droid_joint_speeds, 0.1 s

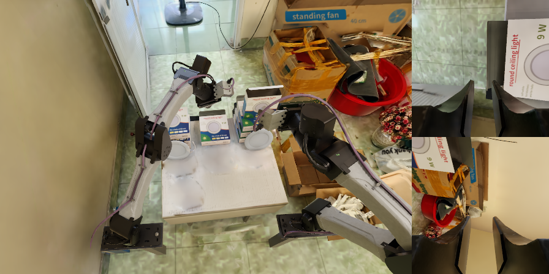R joints 30 51 50 -16 25 -79, 313 -254 321, 96 6 -27, 27 -4 96, 29. L joints -28 150 149 -63 19 60, 503 9 97, 21 -49 -85, -97 -2 -23, 23. Camera -131 41 896, 51 -1 -86, -6 -100 -2

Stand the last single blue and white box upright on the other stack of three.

[-0.14, 0.11, -0.02, 0.13, -0.10, -0.02, 0.65, 0.00, -0.03, -0.04, 0.03, 0.00, 0.00, 0.73]
